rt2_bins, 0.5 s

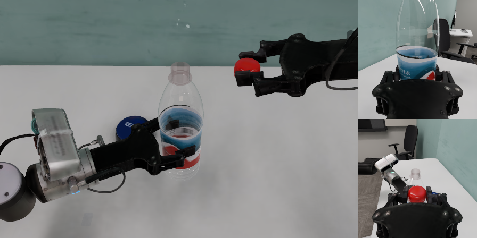R 442 -67 319, 28 92 -28, 96 -29 1, 31. L 458 31 170, 39 -92 -7, -92 -39 0, 55. Camera 115 26 583, 68 0 -73, -4 -100 -3

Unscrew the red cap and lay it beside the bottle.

0 116 106 82 126 128 115 255 114 116 117 128 129 130 200
